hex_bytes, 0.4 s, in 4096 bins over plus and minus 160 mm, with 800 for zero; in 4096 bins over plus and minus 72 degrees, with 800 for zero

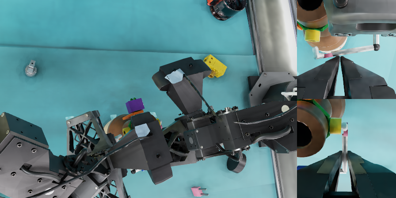R 260 556 62, 1 100 1, 93 -1 37, 4. L 166 570 44, 56 80 22, 38 -1 -93, 0. Camera 696, 36 90 23, 93 -37 0

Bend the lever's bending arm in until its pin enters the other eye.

7F87F47FF8067FF7FAFFF8047FC803800800800FFF
